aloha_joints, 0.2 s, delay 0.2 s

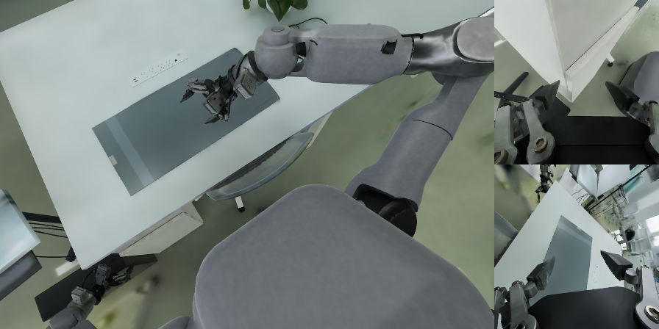R joints -112 -28 86 114 36 -1 -38, 480 -57 291, 33 66 -68, 69 32 65, 88. L joints 61 -45 -29 -43 -11 -23 68, 339 483 -218, 42 -58 -70, -78 -62 5, 87. Camera 96 19 915, 26 -17 -95, -56 -83 0
[1.071, -0.777, -0.500, -0.746, -0.188, -0.405, 1.195, 0.99, -1.956, -0.497, 1.497, 1.982, 0.627, -0.019, -0.660, 1.00]

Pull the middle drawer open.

[1.069, -0.763, -0.458, -0.744, -0.220, -0.409, 1.180, 1.00, -1.956, -0.497, 1.497, 1.982, 0.627, -0.019, -0.660, 1.00]
